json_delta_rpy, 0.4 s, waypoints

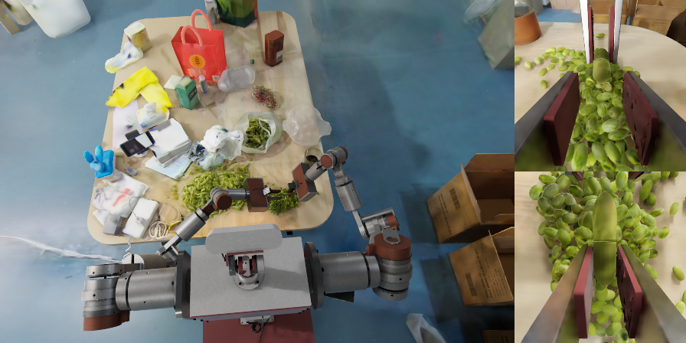R 432 -210 62, -4 42 -91, 100 10 0, 14. L 428 -148 70, 9 -90 -42, -100 -10 0, 26. Camera -122 -26 1369, 46 -2 -89, -8 -100 -2

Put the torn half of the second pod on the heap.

{"right": {"position": {"x": 0.4, "y": 0.2, "z": 0.1}, "rotation": {"roll": 0.0, "pitch": 0.0, "yaw": 0.1}, "grip": 0.11}, "left": {"position": {"x": 2.5, "y": -24.9, "z": -8.4}, "rotation": {"roll": -0.1, "pitch": -0.4, "yaw": 0.1}, "grip": 0.30}}
